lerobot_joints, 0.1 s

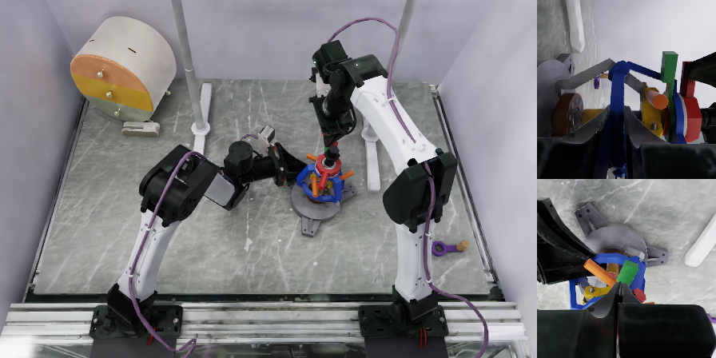R joints 23 121 126 -80 1 8, 390 -133 187, 25 9 -96, 27 -96 -2, 0. L joints -34 133 62 69 40 -88, 355 -97 101, 27 -96 -1, 0 -1 100, 12. Camera -175 42 954, 51 -4 -86, -1 -100 4
{"right_j1.pos": 23.4, "right_j2.pos": 121.1, "right_j3.pos": 126.5, "right_j4.pos": -79.9, "right_j5.pos": 1.1, "right_j6.pos": 8.0, "right_grip.pos": 0, "left_j1.pos": -33.7, "left_j2.pos": 132.6, "left_j3.pos": 62.3, "left_j4.pos": 69.0, "left_j5.pos": 40.2, "left_j6.pos": -88.4, "left_grip.pos": 13}

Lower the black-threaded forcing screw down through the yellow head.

{"right_j1.pos": 23.5, "right_j2.pos": 121.6, "right_j3.pos": 127.2, "right_j4.pos": -81.7, "right_j5.pos": 2.0, "right_j6.pos": 8.1, "right_grip.pos": 0, "left_j1.pos": -33.7, "left_j2.pos": 132.6, "left_j3.pos": 62.2, "left_j4.pos": 69.0, "left_j5.pos": 40.2, "left_j6.pos": -88.4, "left_grip.pos": 0}
